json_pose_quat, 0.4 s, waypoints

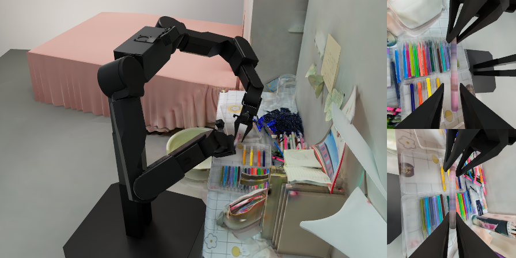R 466 -12 131, 39 60 -70, 87 2 49, 11. L 468 85 131, -14 -57 -81, -98 -1 18, 29. Base. Camera 718 -1202 1067, -27 78 -56, 94 33 0
{"right": {"position": [0.466, -0.012, 0.131], "rotation": [0.043, -0.587, -0.713, -0.383], "gripper": 0.011}, "left": {"position": [0.468, 0.085, 0.131], "rotation": [0.268, 0.695, -0.650, 0.152], "gripper": 0.029}, "base": [0.000, 0.000, 0.000]}

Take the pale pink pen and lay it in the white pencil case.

{"right": {"gripper": 0.000}, "left": {"position": [0.465, 0.084, 0.144], "rotation": [0.278, 0.688, -0.654, 0.148], "gripper": 0.030}}
